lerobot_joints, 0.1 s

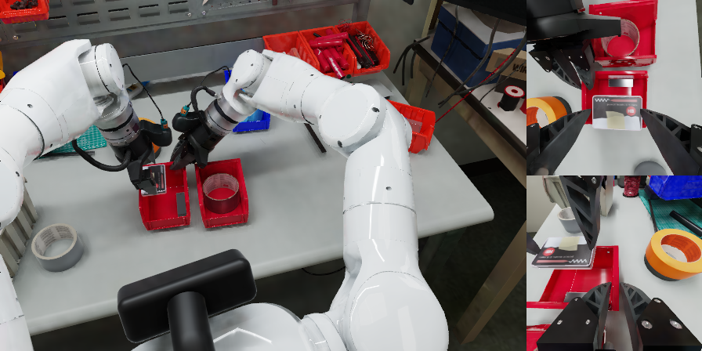R joints 18 -64 -50 -53 87 1 61, 589 -69 73, 14 67 -73, 98 -20 0, 12. L joints -32 -87 46 -56 -66 16 -68, 533 -15 108, 9 -20 -98, -97 20 -13, 71. Camera -161 17 828, 62 -26 -74, -38 -93 0
{"right_j1.pos": 18.4, "right_j2.pos": -63.9, "right_j3.pos": -49.8, "right_j4.pos": -52.5, "right_j5.pos": 87.2, "right_j6.pos": 1.4, "right_j7.pos": 60.7, "right_grip.pos": 15, "left_j1.pos": -31.9, "left_j2.pos": -86.5, "left_j3.pos": 45.7, "left_j4.pos": -56.2, "left_j5.pos": -65.7, "left_j6.pos": 15.9, "left_j7.pos": -67.7, "left_grip.pos": 92}

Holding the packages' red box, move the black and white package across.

{"right_j1.pos": 18.4, "right_j2.pos": -63.9, "right_j3.pos": -49.8, "right_j4.pos": -52.5, "right_j5.pos": 87.2, "right_j6.pos": 1.4, "right_j7.pos": 60.7, "right_grip.pos": 33, "left_j1.pos": -32.0, "left_j2.pos": -86.5, "left_j3.pos": 45.6, "left_j4.pos": -56.1, "left_j5.pos": -65.8, "left_j6.pos": 16.0, "left_j7.pos": -67.6, "left_grip.pos": 38}
